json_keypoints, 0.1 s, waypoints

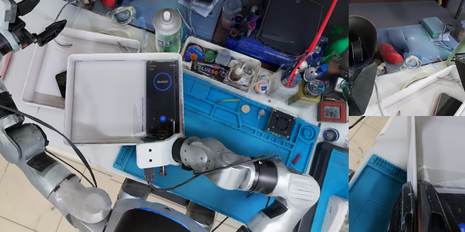R 172 97 127, -9 75 -65, 89 35 28, 7. L 360 383 203, 88 -35 -31, -33 -94 10, 82. Camera 154 18 765, 15 6 -99, 35 -94 0
{"right": {"points": [183.0, 6.3, 204.8, 160.3, 91.9, 122.7, 184.7, 101.4, 130.3]}, "left": {"points": [253.5, 424.9, 240.3, 342.7, 335.4, 208.0, 376.6, 431.2, 197.7]}}

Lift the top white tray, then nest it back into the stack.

{"right": {"points": [177.0, -111.8, 204.0, 153.7, -25.5, 123.3, 171.2, -17.7, 129.1]}, "left": {"points": [253.8, 425.2, 241.3, 342.3, 335.2, 208.7, 376.7, 430.9, 198.1]}}
